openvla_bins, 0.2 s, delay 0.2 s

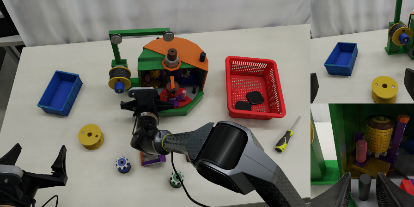R -23 -40 776, 2 -63 77, 100 0 -2, 28. L -269 111 541, 4 -69 72, 100 4 -1, 99. Camera 716, -2 -51 -86

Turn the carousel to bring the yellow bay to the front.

129 128 128 128 128 128 28 128 128 128 128 128 128 255
